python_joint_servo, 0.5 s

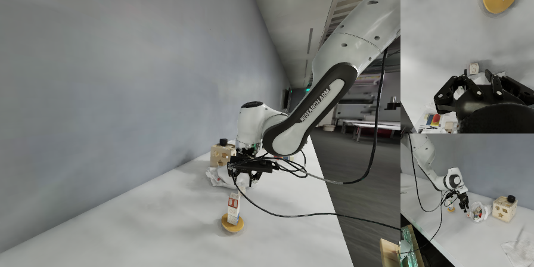R joints -19 8 21 -139 -33 151 86, 521 5 66, 15 -20 -97, 81 58 1, 57. Camera 222 522 391, 73 -65 -19, -66 -75 2
arm.servo_j([-0.323, 0.134, 0.365, -2.420, -0.576, 2.641, 1.500])
arm.gripper.move(0.057)

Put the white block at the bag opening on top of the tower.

arm.servo_j([-0.315, 0.143, 0.351, -2.412, -0.581, 2.640, 1.500])
arm.gripper.move(0.056)
